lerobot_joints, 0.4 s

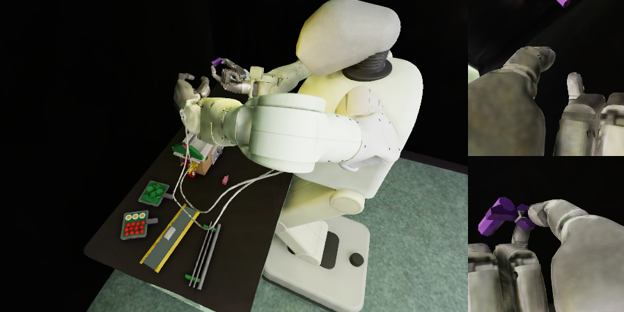R joints 51 -43 23 114 69 19 39, 510 -132 382, 70 -31 64, -56 -80 22, 6, tips -27 -90 193, -24 -99 193, -15 -76 100, 4 -80 92, 22 -87 79. L joints 143 -41 -62 107 5 -15 26, 503 58 418, 4 -99 -16, 99 5 -10, 27, tips -33 87 194, -32 120 193, -12 79 98, 5 80 91, 24 86 80. Camera 148 690 863, 22 -61 -76, -94 -34 0
{"right_j1.pos": 51.4, "right_j2.pos": -42.9, "right_j3.pos": 23.2, "right_j4.pos": 114.4, "right_j5.pos": 68.9, "right_j6.pos": 18.6, "right_j7.pos": 39.3, "right_grip.pos": 6, "right_thumb_x.pos": -26.9, "right_thumb_y.pos": -89.8, "right_thumb_z.pos": 192.6, "right_index_x.pos": -24.3, "right_index_y.pos": -99.2, "right_index_z.pos": 193.0, "right_middle_x.pos": -15.5, "right_middle_y.pos": -75.8, "right_middle_z.pos": 99.6, "right_ring_x.pos": 3.7, "right_ring_y.pos": -80.2, "right_ring_z.pos": 92.2, "right_little_x.pos": 22.1, "right_little_y.pos": -87.1, "right_little_z.pos": 79.2, "left_j1.pos": 143.2, "left_j2.pos": -41.3, "left_j3.pos": -62.4, "left_j4.pos": 107.1, "left_j5.pos": 4.8, "left_j6.pos": -15.3, "left_j7.pos": 26.5, "left_grip.pos": 28, "left_thumb_x.pos": -33.5, "left_thumb_y.pos": 86.5, "left_thumb_z.pos": 194.2, "left_index_x.pos": -31.9, "left_index_y.pos": 119.8, "left_index_z.pos": 193.2, "left_middle_x.pos": -12.2, "left_middle_y.pos": 79.2, "left_middle_z.pos": 97.7, "left_ring_x.pos": 5.3, "left_ring_y.pos": 80.2, "left_ring_z.pos": 91.3, "left_little_x.pos": 24.5, "left_little_y.pos": 85.7, "left_little_z.pos": 80.5}

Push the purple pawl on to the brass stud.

{"right_j1.pos": 51.4, "right_j2.pos": -42.9, "right_j3.pos": 23.2, "right_j4.pos": 114.4, "right_j5.pos": 68.9, "right_j6.pos": 18.6, "right_j7.pos": 39.3, "right_grip.pos": 0, "right_thumb_x.pos": -27.0, "right_thumb_y.pos": -89.6, "right_thumb_z.pos": 192.7, "right_index_x.pos": -24.3, "right_index_y.pos": -99.2, "right_index_z.pos": 193.0, "right_middle_x.pos": -15.4, "right_middle_y.pos": -75.7, "right_middle_z.pos": 99.7, "right_ring_x.pos": 3.7, "right_ring_y.pos": -80.2, "right_ring_z.pos": 92.2, "right_little_x.pos": 22.0, "right_little_y.pos": -87.3, "right_little_z.pos": 79.1, "left_j1.pos": 137.1, "left_j2.pos": -41.7, "left_j3.pos": -54.8, "left_j4.pos": 104.4, "left_j5.pos": -5.6, "left_j6.pos": -21.1, "left_j7.pos": 28.1, "left_grip.pos": 30, "left_thumb_x.pos": -33.1, "left_thumb_y.pos": 87.3, "left_thumb_z.pos": 193.8, "left_index_x.pos": -31.6, "left_index_y.pos": 119.0, "left_index_z.pos": 192.9, "left_middle_x.pos": -12.3, "left_middle_y.pos": 79.3, "left_middle_z.pos": 97.6, "left_ring_x.pos": 5.3, "left_ring_y.pos": 80.3, "left_ring_z.pos": 91.1, "left_little_x.pos": 24.5, "left_little_y.pos": 85.7, "left_little_z.pos": 80.5}
